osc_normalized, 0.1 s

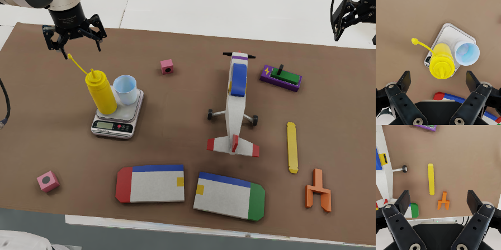R 549 -366 373, -2 -3 -100, -7 -100 3, 88. L 526 342 277, -3 2 -100, 45 -89 -3, 88. Camera -4 8 856, 49 3 -87, 9 -100 2

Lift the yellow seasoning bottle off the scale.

[0.000, 0.000, 0.000, 0.000, 0.000, 0.000, -1.00, -0.004, -0.008, -0.008, 0.000, 0.000, 0.000, -1.00]
